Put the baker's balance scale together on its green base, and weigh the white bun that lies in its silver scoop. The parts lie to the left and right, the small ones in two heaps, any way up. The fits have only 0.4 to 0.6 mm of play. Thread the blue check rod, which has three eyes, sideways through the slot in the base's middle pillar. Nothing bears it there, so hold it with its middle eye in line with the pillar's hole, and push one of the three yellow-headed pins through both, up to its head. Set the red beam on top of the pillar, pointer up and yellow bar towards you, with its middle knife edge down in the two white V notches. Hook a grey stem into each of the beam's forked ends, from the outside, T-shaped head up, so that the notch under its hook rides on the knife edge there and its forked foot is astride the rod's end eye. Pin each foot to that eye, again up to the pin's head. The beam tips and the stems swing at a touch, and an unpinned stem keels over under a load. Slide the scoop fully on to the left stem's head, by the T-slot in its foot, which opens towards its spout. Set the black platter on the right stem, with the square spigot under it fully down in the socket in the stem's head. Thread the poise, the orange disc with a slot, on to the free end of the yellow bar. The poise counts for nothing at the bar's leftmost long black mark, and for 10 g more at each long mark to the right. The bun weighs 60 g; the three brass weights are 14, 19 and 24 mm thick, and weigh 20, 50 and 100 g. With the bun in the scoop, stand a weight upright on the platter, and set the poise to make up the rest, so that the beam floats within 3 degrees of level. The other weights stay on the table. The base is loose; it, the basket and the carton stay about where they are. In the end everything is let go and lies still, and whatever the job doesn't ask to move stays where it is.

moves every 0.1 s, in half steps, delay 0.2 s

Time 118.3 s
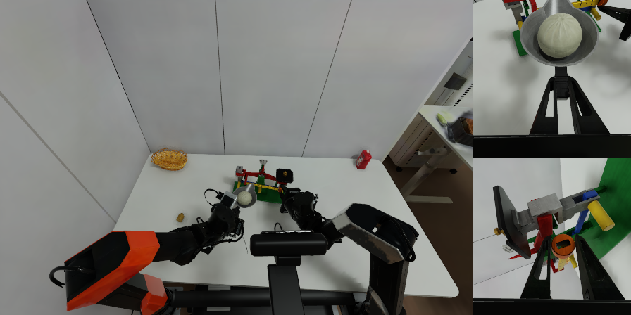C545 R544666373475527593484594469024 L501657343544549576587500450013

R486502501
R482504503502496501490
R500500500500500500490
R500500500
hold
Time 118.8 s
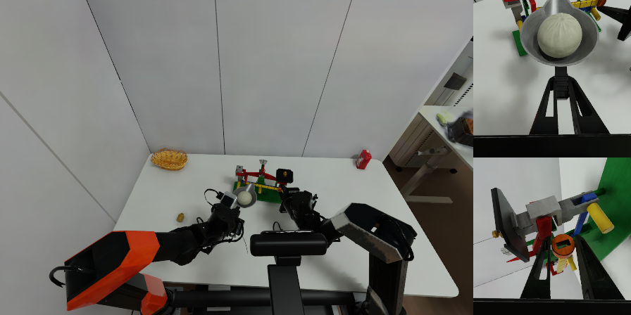C545 R544666374477527593484594469024 L501657343544549576587500450013

hold
hold
R507500498
R517502498
R521508497
R521512497503498500490
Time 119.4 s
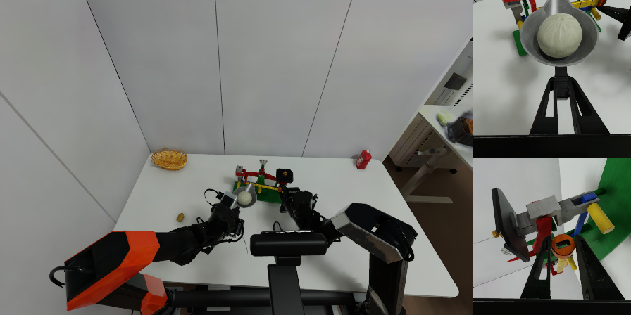C545 R544666373475527593484593468024 L501657343544549576587500450013

R507510498
R497510500
R494510501
R499506502
R502506501
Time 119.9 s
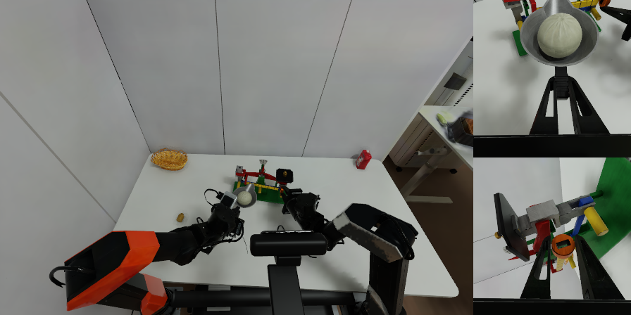C545 R545667373474526593484594470024 L501657343544549576587500450013

R502506501
R502506501
R503506500
R502506501
R502504501
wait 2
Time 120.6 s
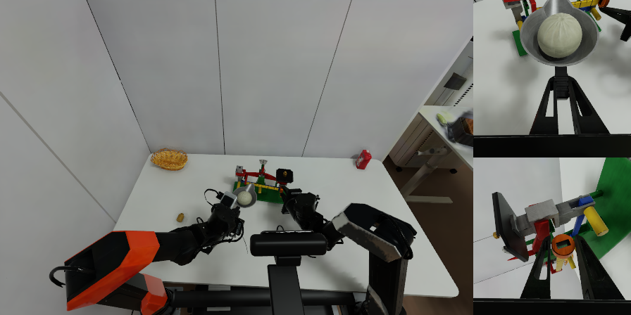C545 R545667373474526593484594469024 L501657343544549576587500450013

hold
R500500500499502502490
R497500500
R492498501
R489498501
R489500501
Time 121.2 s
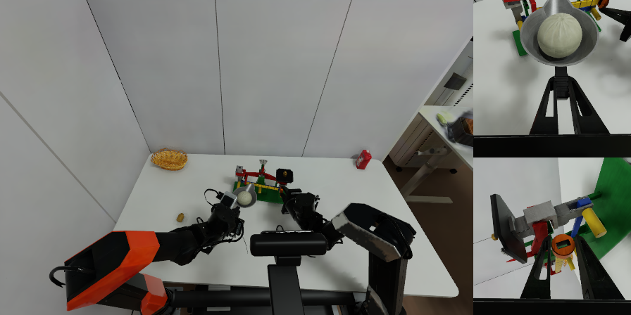C545 R545667373475526593484594469024 L501657343544549576587500450013

R492500501
R492500501
R490498502
R492500501
R496500499
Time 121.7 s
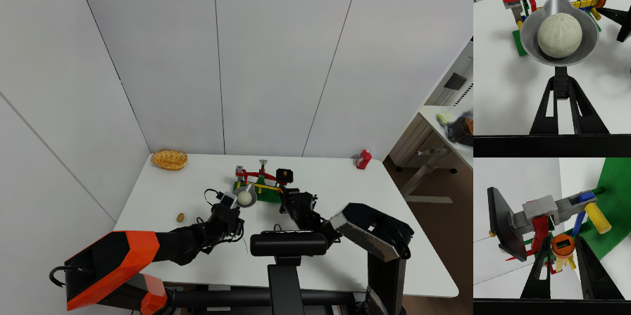C545 R543667374475526593484594469024 L501657343544549576587500450013

hold
hold
R496500499
R492500501
R489500501
R489498501
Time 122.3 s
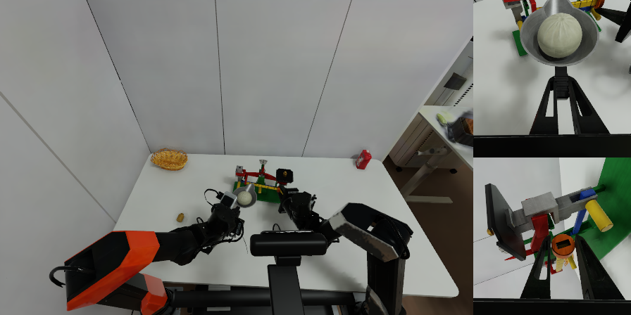C545 R542667374475526593484594469024 L501657343544549576587500450013

R489498501
R487498503
R486498501
R487498503
R492500501
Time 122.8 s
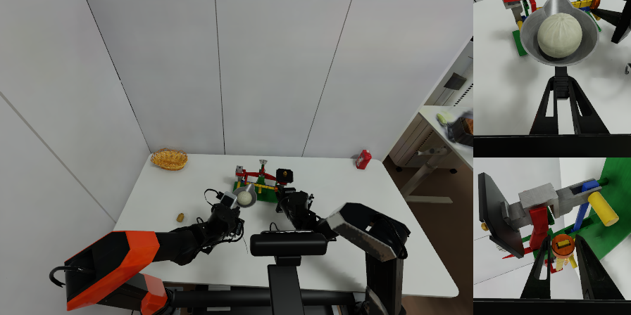C545 R539667374475526593484594469024 L501657343544549576587500450013

R494500501
hold
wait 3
R500500500500500500522 L499494514500496500490
R500500500500500500522 L496488527501490498490
R500500500500500500517 L497476547501480498490
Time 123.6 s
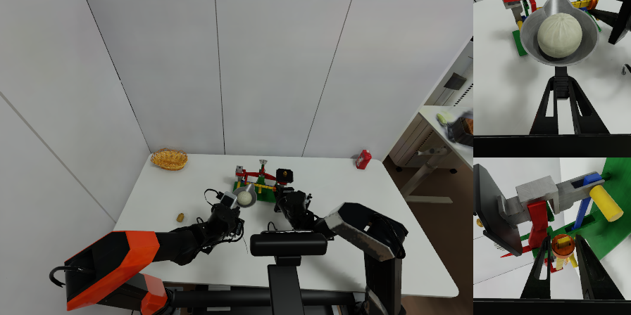C545 R538667375475526593484594469026 L501657343543549575587500450013

L497472560500472500490
R504494485 L499466574500468500490
R509490471 L498464581500464500490
R507484460504496493500 L499470574500470500490
R504482457507494482500 L501478565500478500490
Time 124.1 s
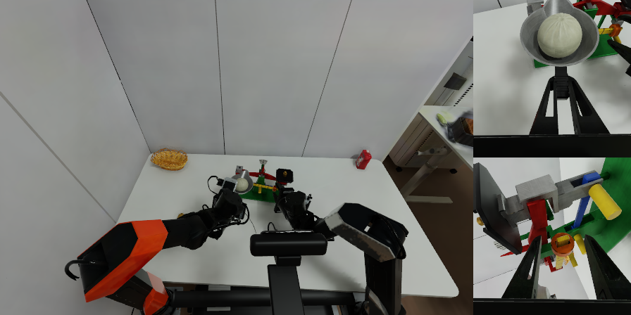C545 R539666372475527593484594469044 L500650357525549584596500472013

R494486464514488465500 L502494548500486500490
R485488472518482453500 L504502537
R478492474522478438500 L502506520
R473488473529474428500 L500502510
R468486473530474426500 L501498506
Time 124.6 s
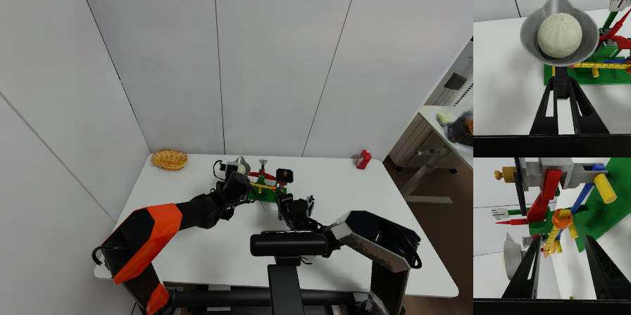C545 R536664364472524593531594485044 L501648367517549586598499481013

R469488475530476426500 L499496504
R468488473531476425500 L499498504
R469484475533476426500 L499500504
R469486475533478429500
R472486477533480431500
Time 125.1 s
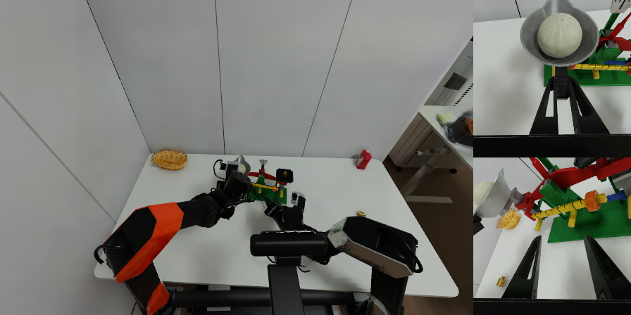C545 R528661358467519592585549520044 L501648367516549586598499482013

R474490481526484444500
R479494485521488455500
R485494490514492470500
R491498492509494479500
R497498497506496489500
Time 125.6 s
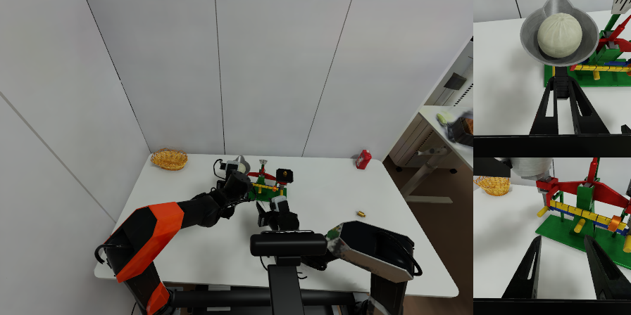C545 R523659354464516592593504536044 L501648367516549586598499482013

hold
hold
hold
hold
hold
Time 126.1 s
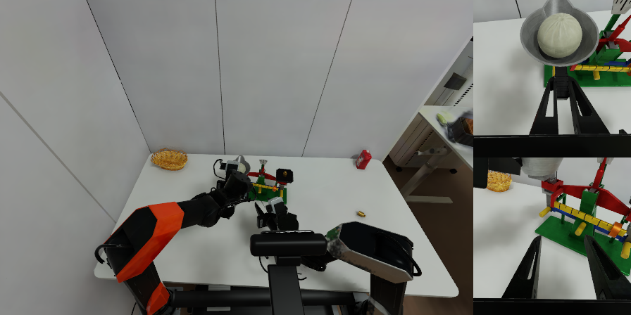C545 R523658353463515592593501537044 L501648367516549586598499482013

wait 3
L499500502499502502490
L499502504
L498504506
L499504507
L501502508
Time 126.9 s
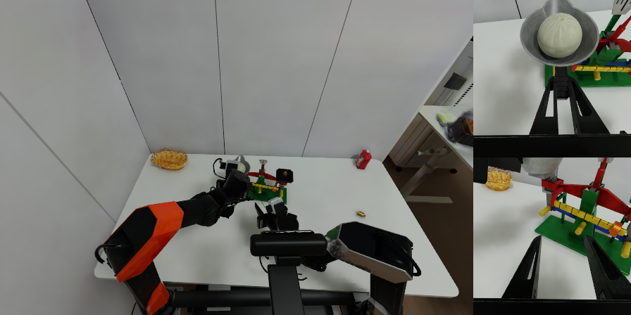C545 R523659353463515592593501537044 L500648368517549586598500481013

L502502510
L503500505
hold
hold
hold
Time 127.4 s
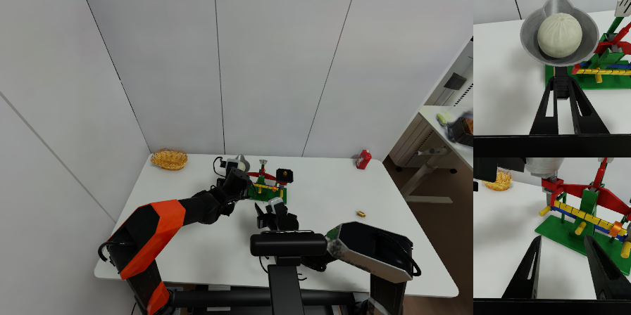C545 R523659353463515592593501537044 L501648370517549586598500481013

L502502501
L502502504
L502500507
L502500510
L503500513
L501502514
L501500511
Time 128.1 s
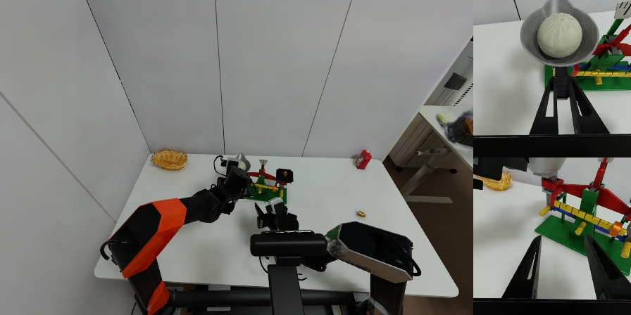C545 R523659353463515592593501537044 L501648372517549585598500481013

L502500504
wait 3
L501500506
L501500511
L501500511
L503500513
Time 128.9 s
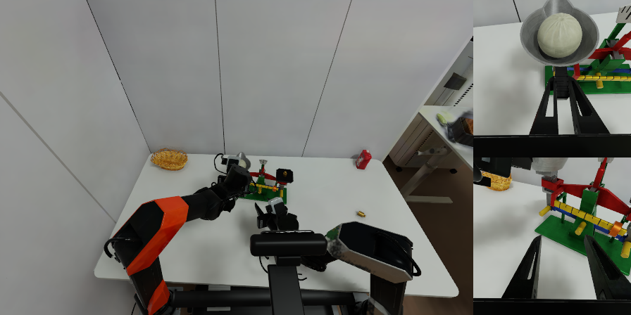C545 R523659353463515592593501537044 L501648373517549585598500481013

L503500513
L501500511
L501500506
hold
hold
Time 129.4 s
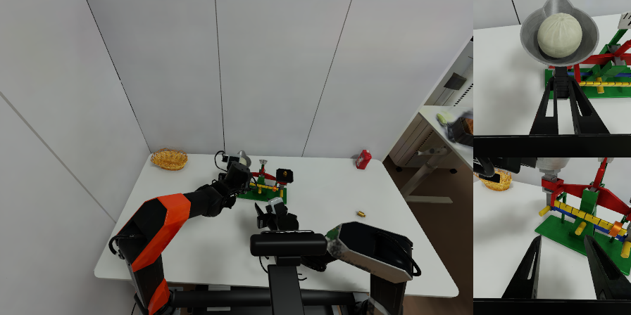C545 R523659353463515592593501537044 L502648376517549585598500481013

hold
L502504501
L503508497
L503512497
L501516496
L501514496
L501514496
L500512497499502502522
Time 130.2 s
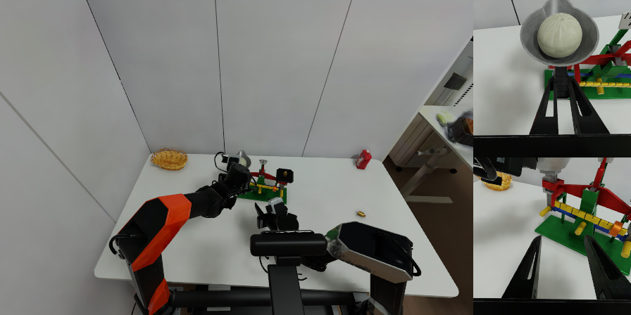C545 R523659353463515592593501537044 L502649376517548586598499481013

L500512497499500502522
L499512494497500503516
L499514494
L499514494
L499514494
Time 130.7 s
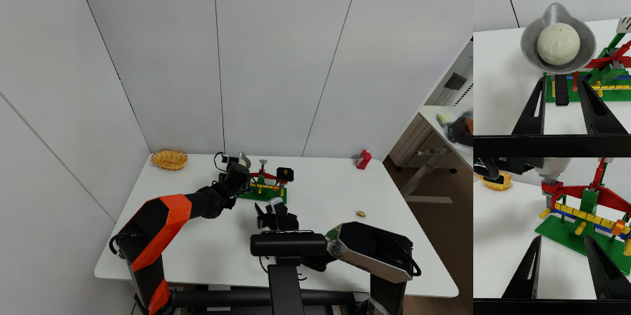C545 R523659353463515592593501537044 L502648376518547587598498481033

L498510496
L498506496
hold
L497492485
L494482472
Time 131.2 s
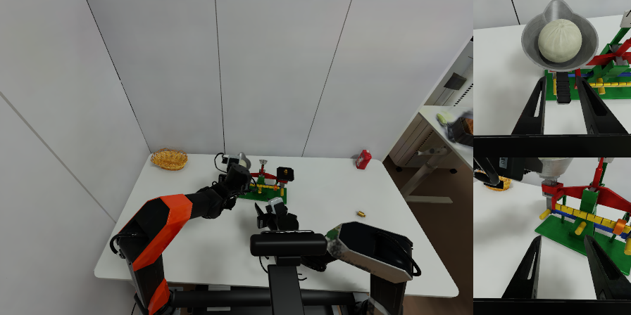C545 R523659353463515592593501537044 L502650376517548586598499481033

L492460450
L488444433
L490434430504502495507
L491430438505502494507
L493444455
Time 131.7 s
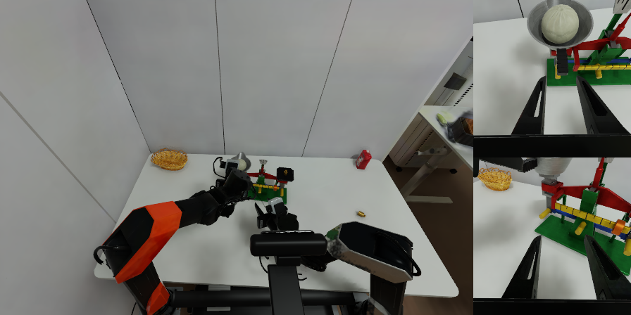C545 R523659353463515592593501537044 L499642362516550585598501482038

L495458468
L498476483
L501488493
L500494500
L500496500
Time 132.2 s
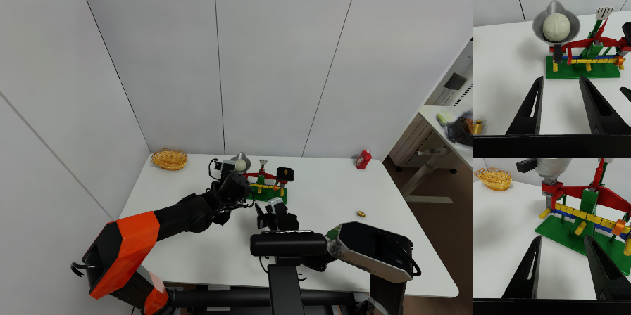C545 R523659353463515592593501537044 L498636357517548586598500481040

L500496500
L500496500
L500496500
hold
hold
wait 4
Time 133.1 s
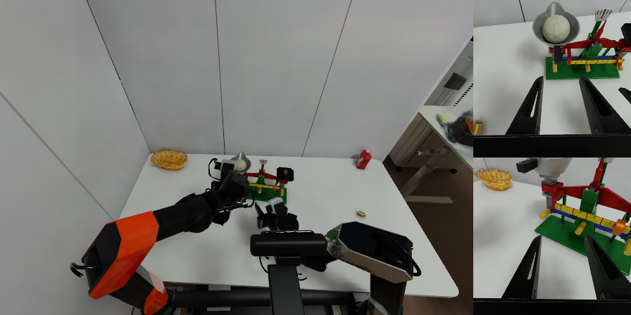C545 R523659353463515592593501537044 L498636357517548586598499481040

hold
hold
hold
hold
hold
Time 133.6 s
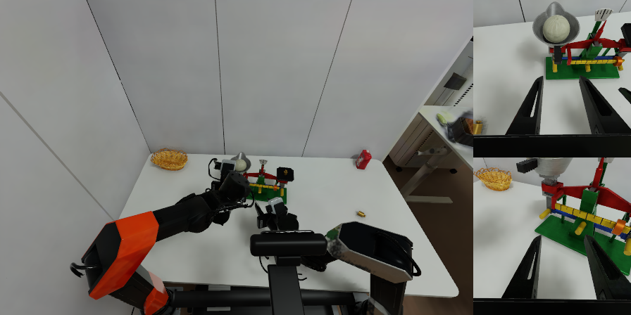C545 R523659353463515592593501537044 L498636357517548586598499481040

hold
hold
hold
hold
hold
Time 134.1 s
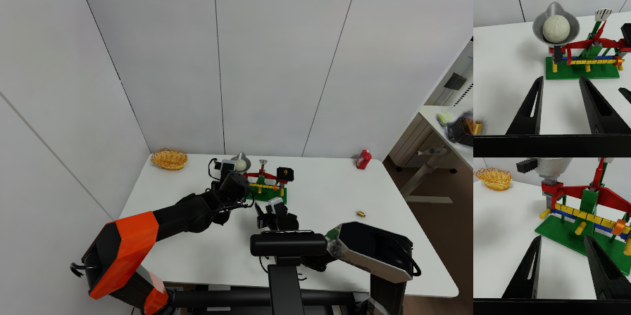C545 R523659353463515592593501537044 L498636357517548586598499481040

done
